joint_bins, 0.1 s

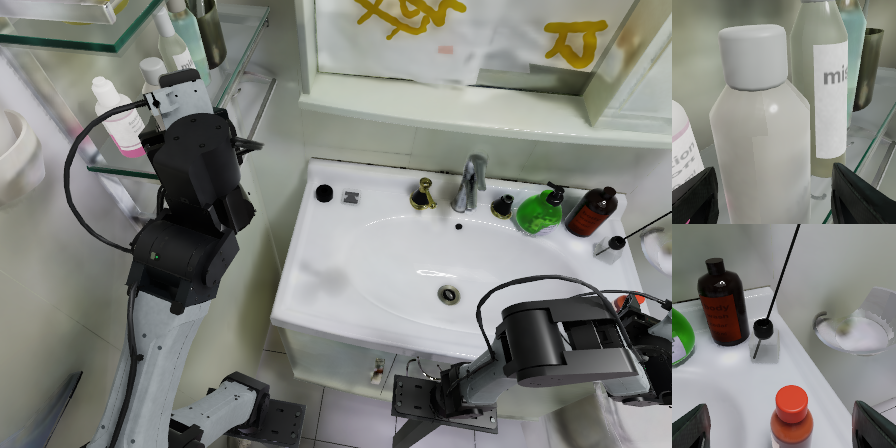R joints -81 93 42 26 -59 -21, 113 -588 168, 82 -54 -22, -55 -83 -1, 69. L joints -11 62 98 -38 -50 0, 277 211 540, 90 43 -3, 43 -90 -4, 57. Camera -144 29 881, 57 -3 -82, -7 -100 -1

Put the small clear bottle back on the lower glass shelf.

128 128 128 128 128 128 182 115 126 127 127 119 128 147
